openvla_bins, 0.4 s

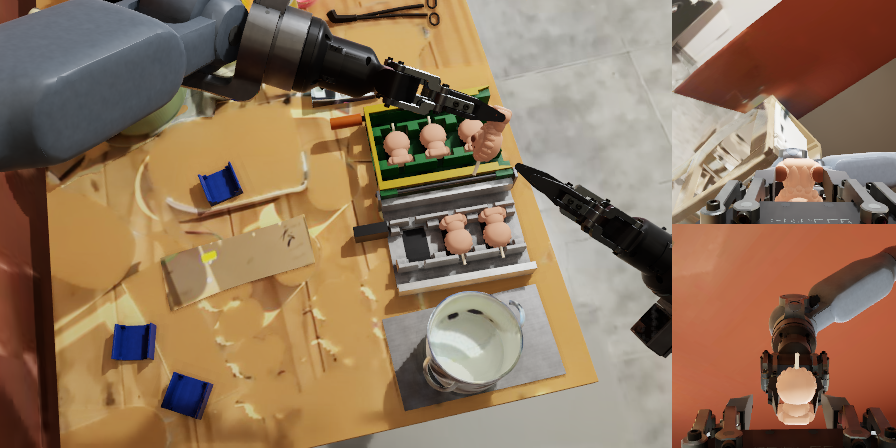R 200 -49 651, -86 -49 -15, 0 29 -96, 52. L 149 -108 622, 95 27 13, 5 30 -95, 35. Camera 868, -7 -35 -93

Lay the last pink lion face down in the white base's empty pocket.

129 131 124 130 120 129 129 128 128 128 128 128 128 0
